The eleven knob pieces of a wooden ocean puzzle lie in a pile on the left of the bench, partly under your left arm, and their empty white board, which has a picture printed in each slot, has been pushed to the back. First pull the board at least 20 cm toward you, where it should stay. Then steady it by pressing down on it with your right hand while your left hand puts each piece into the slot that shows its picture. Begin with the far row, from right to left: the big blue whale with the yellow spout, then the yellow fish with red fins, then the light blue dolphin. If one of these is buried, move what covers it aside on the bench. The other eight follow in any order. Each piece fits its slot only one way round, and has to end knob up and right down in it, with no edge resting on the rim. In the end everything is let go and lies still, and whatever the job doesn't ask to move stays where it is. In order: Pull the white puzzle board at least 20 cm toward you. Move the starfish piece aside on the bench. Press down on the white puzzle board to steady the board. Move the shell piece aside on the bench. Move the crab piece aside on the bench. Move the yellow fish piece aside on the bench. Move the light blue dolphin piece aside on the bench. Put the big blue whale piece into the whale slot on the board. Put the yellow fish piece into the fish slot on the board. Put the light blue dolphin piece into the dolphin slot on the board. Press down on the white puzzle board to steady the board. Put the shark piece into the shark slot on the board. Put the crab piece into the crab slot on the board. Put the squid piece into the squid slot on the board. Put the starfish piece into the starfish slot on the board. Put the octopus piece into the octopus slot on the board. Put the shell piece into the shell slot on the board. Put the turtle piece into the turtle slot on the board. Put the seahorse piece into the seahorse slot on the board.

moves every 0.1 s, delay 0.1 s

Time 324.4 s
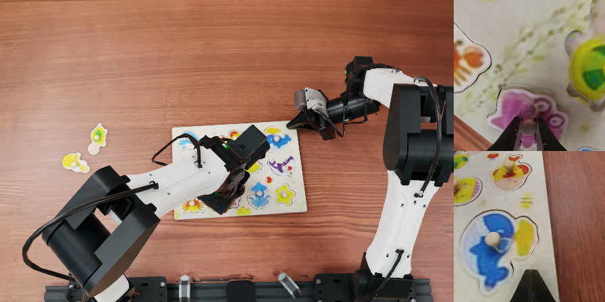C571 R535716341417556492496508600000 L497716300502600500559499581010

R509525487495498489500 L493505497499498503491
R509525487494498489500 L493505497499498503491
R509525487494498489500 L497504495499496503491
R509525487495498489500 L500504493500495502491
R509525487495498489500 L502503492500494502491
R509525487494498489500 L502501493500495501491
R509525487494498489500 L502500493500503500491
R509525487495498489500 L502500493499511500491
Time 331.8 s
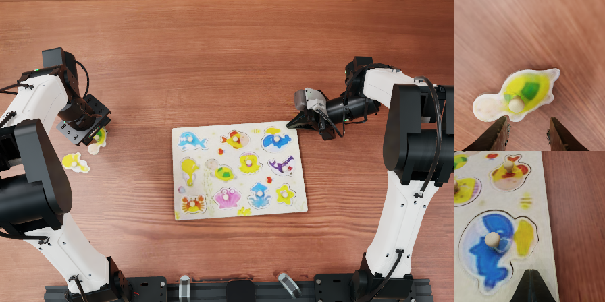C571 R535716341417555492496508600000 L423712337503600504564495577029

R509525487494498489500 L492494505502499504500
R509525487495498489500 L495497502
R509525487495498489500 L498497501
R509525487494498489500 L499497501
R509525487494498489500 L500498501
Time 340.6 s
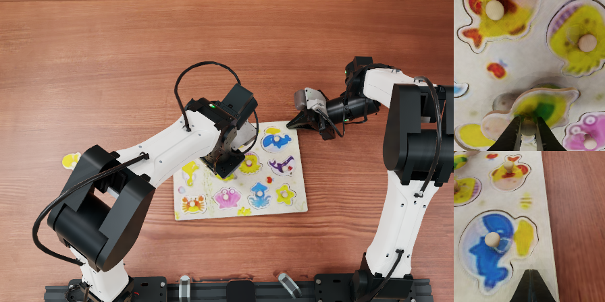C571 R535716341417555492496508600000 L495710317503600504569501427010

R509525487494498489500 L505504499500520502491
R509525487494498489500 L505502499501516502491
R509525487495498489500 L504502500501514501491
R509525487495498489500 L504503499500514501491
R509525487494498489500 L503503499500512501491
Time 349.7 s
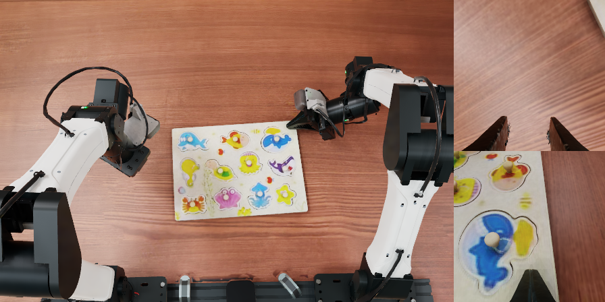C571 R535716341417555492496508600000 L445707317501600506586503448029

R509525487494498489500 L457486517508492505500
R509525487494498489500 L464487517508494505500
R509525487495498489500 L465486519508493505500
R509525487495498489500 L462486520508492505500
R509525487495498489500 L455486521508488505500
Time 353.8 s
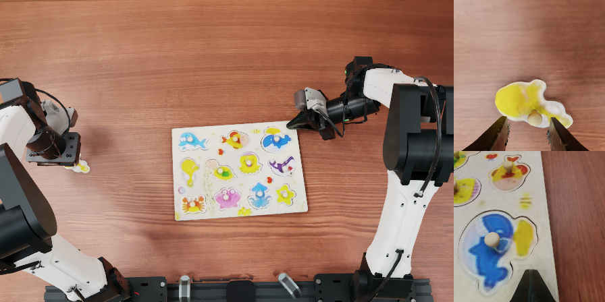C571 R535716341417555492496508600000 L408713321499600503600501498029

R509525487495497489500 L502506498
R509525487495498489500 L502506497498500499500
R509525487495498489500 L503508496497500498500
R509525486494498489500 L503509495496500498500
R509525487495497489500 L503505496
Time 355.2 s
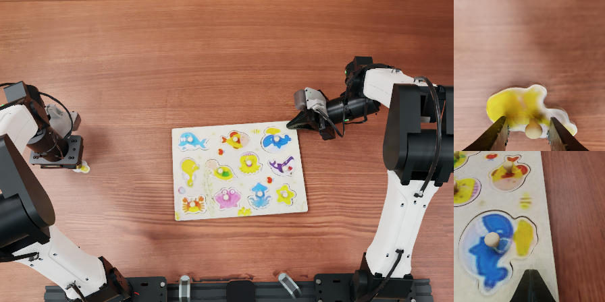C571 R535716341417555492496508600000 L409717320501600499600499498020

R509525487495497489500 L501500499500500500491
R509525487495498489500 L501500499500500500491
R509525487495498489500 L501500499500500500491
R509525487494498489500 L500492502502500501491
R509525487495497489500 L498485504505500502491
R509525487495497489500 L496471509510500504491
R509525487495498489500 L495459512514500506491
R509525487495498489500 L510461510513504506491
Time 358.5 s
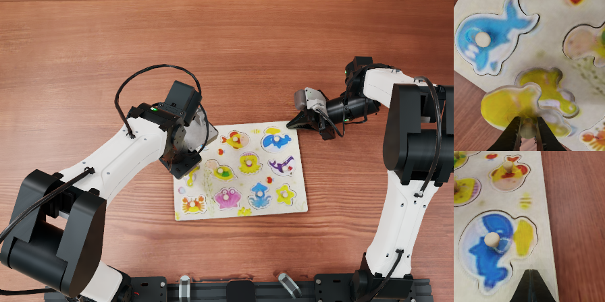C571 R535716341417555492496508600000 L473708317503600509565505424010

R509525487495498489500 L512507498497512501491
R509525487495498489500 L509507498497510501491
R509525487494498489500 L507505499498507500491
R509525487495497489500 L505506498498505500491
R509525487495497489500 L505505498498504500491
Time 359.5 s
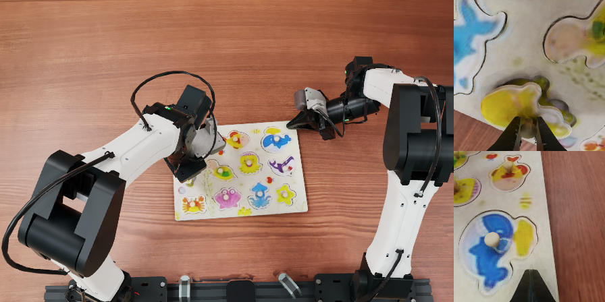C571 R535716341417555492496508600000 L475714315500600501555501417010

R509525487495498489500 L505499501
R509525487495498489500 L505499501
R509525487494498489500 L505499501
R509525486494498489500 L505499501
R509525487495497489500 L504500500
R509525487495497489500 L503500499
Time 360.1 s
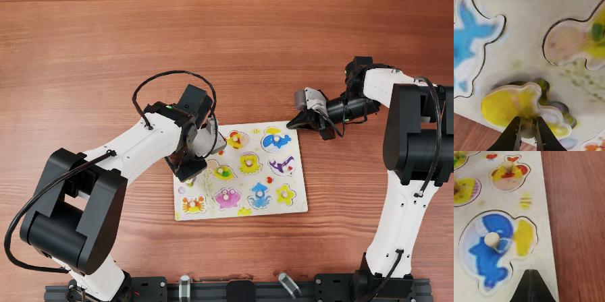C571 R535716341417555492496508600000 L475714316500600501554501416010

R509525487495498489500 L503500499
R509525487495498489500 L502500499
R509525487494498489500
R509525487495498489500
R509525487495497489500
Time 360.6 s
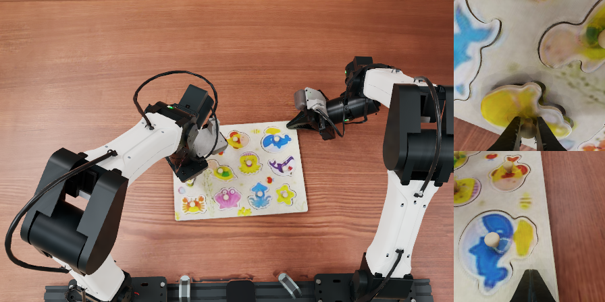C571 R535716341417555492496508600000 L476714316501600500554500416010

R509525486495497489500
R509525487495498489500 L500501498500499500491
R509525487494498489500 L499502497500498500491
R509525487494498489500 L499504496499498501491
R509525487495497489500 L498505495498498501491
R509525487495497489500 L498507494497498502491
R509525487495498489500 L497508494497498502491
R509525487495498489500 L497508495497498501491
R509525487494498489500 L497507496498498501491
R509525487495497489500 L497505496498498501491
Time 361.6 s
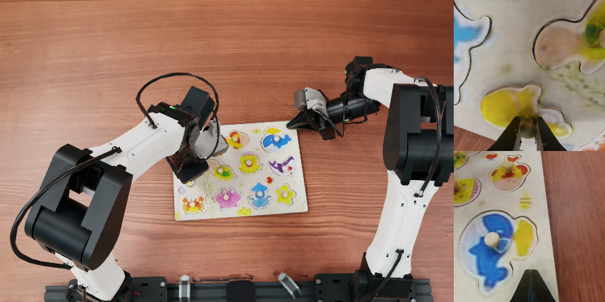C571 R535716341417555492496508600000 L476716315500600498553498416010

R509525487495497489500 L497504496
R509525487495498489500 L498504497
R509525487495498489500 L498504497
R509525487494498489500 L497504497
R509525487495497489500 L498504497
R509525487495497489500 L498504497
R509525487495498489500 L498504497
R509525487494498489500 L495504495498501501491
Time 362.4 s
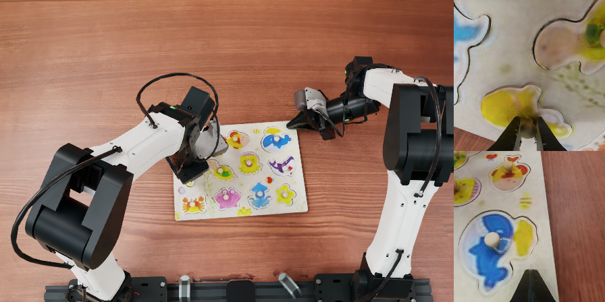C571 R535716341417555492496508600000 L476716315500600498554498416010

R509525487494498489500 L492504494497504502491
R509525487495497489500 L491504493496506502491
R509525487495498489500 L492504493496498502491
R509525487495498489500 L493504495497489502491
R509525486494498489500 L492502495498496502491
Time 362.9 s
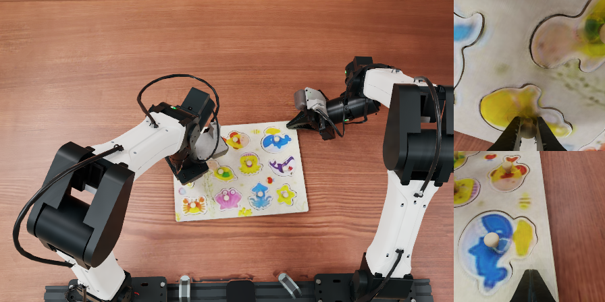C571 R535716341417555492496508600000 L476717314500600496553497416010

R509525486495497489500 L492501495499506503491
R509525487495497489500 L494502497499503502491
R510525487495498489500 L497502498500497502491
R509525487495498489500 L496502498500496502491
R509525487494498489500 L496502498500496502491
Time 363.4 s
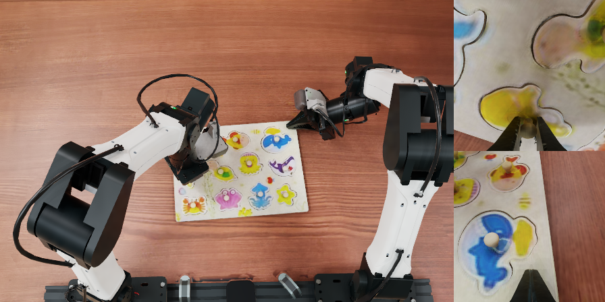C571 R535716341417555492496508600000 L476717314500600495555496417010

R509525486494498489500 L495502498
R509525487495497489500 L495502498
R509525487495497489500 L495502498
R509525487495498489500 L496502498
R509525487495498489500 L496502498
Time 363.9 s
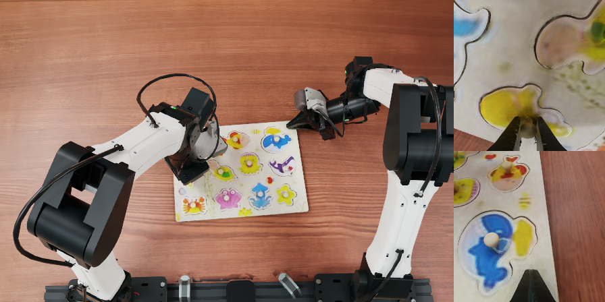C571 R535716341417555492496508600000 L476717314500600495557497418010

R509525487494498489500 L496502498
R509525486494497489500 L496502498
R509525487495497489500 L497502497
R510525487495498489500 L497502497
R509525487495498489500 L497502497
R509525487494498489500 L499496500501500500527
R509525486494498489500 L502490504503500498527
R509525487495497489500 L506475510509500495518
R509525487495497489500 L508461516514500493500
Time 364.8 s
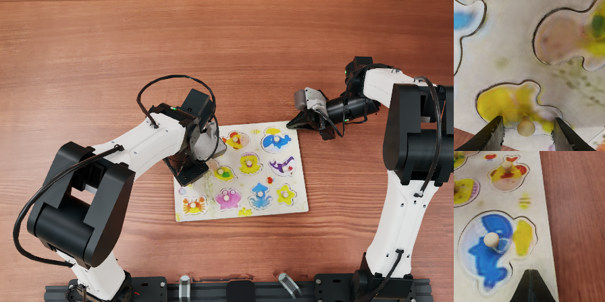C571 R535716341417555492496508600000 L476717313499600495558496418035

R510525487495498489500 L508461516514500493500
R505509494498499494500 L506454509513497494540
R500494502502500500500 L503450501510493495540
R500478507507500499500 L507443498511489494535
R501462511513500498500 L514441499513488492517
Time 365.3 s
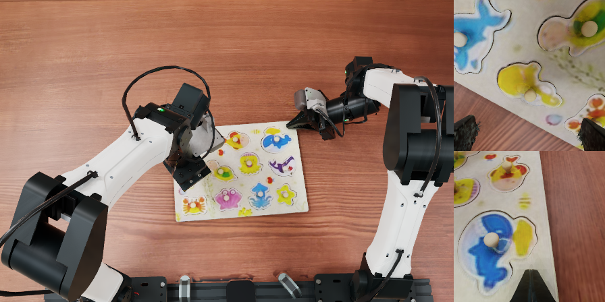C571 R535716341417555492496508600000 L475704313503600505561502421080

R508456505514501493540 L524444500513487492508
R513451497513502489540 L529447500514486491500
R517458488509503486540 L531452500513486491500
R519467484506504484521 L531455499513485491500
R519473483504505483510 L530457499513484490500
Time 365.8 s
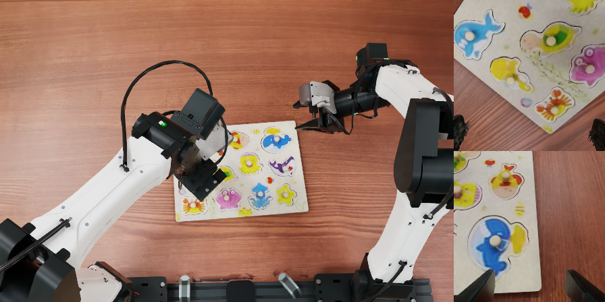C571 R538704342424564501497494600055 L483690308505599515571507430092

R519474482503506483500 L529458499513484490500
R518475483503506483500 L525459500512483489500
R517477483503506483500 L524460501512483489500
R516480484503506483500 L522462500512484489500
R514481484503506482500 L521463500512485488500
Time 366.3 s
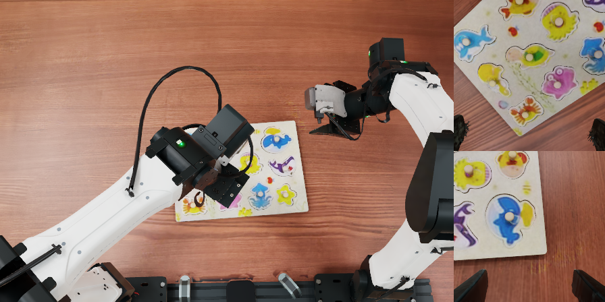C571 R545697338439579509500488599060 L492683304508596525582508444092

R513483485503506482500 L518464501512485488500
R510484485503505482500 L517464503512485487500
R508486485503505483500 L516466504512485486500
R508487486503505483500 L516467505512485486500
R505489488502504487500 L511470506510489488500
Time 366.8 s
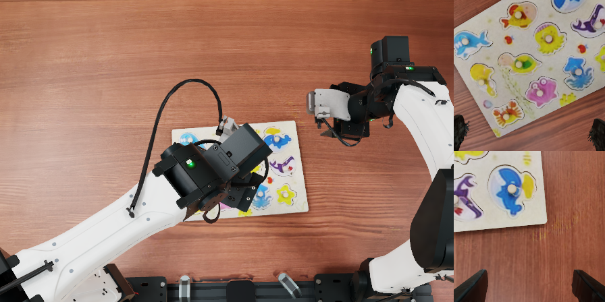C571 R550692335458589516502483599060 L497678302510593535591506458092

R503491490501503492500 L508474506508493491500
R501494491500502496500 L506476507507496492500
R500493492 L507477506506498493500
R498493491 L507478505506500494500
R497492492 L507478505506500494500
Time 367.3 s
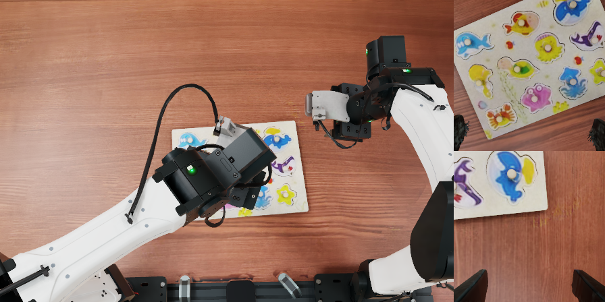C571 R552692334466593517503483598060 L498676302510592539594504466092

R497493494 L506480504505500494500
R498495496 L504486503504500496500
R499499497 L502494501
R500500499
hold
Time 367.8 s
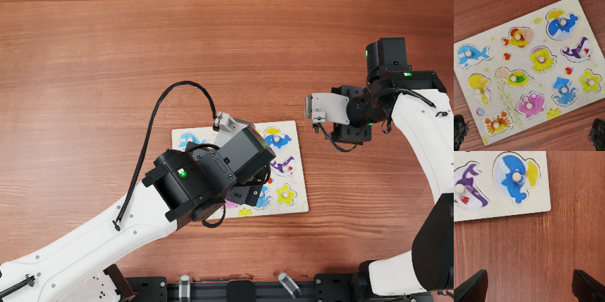C571 R551690332467593518504482598060 L500671303515589544594501466092

hold
hold
hold
hold
hold
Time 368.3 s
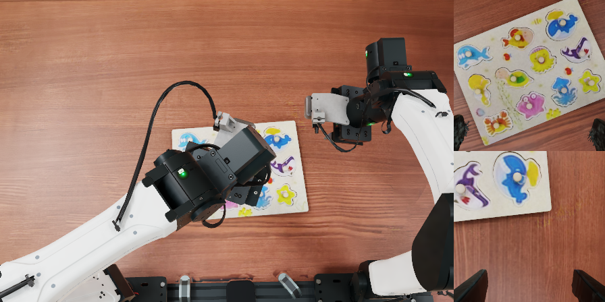C571 R551690332467593518504482598060 L500671303515589544594501466092

hold
hold
hold
hold
hold
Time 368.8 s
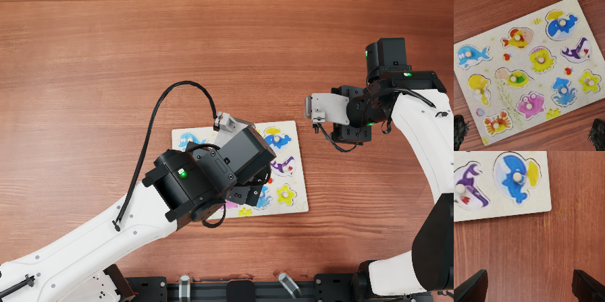C571 R551690332467593518504482598060 L500671303515589544594501466092

hold
hold
hold
hold
hold
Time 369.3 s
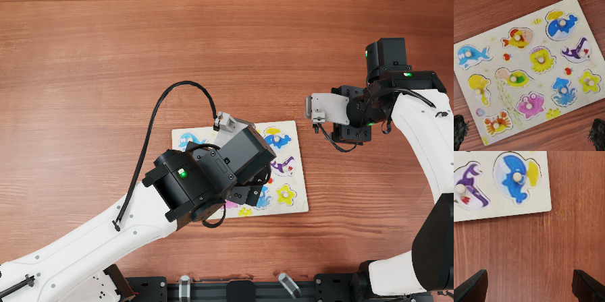C571 R551690332467593518504482598060 L500671303515589544594501466092

done
